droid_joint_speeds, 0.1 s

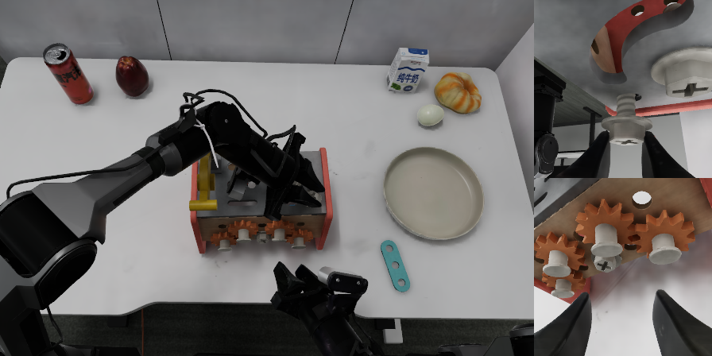R joints 95 92 -18 78 -53 17, 159 -62 116, 77 42 -48, 6 -80 -60, 39. L joints -40 112 -88 -50 57 -88, 268 -91 193, -17 -72 -67, 96 -27 3, 19. Camera -2 -5 851, 41 -1 -91, 3 -100 3

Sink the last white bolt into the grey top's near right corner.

[0.00, 0.00, 0.00, 0.00, 0.00, 0.00, 0.62, -0.01, 0.08, -0.01, -0.01, -0.01, 0.03, 1.00]
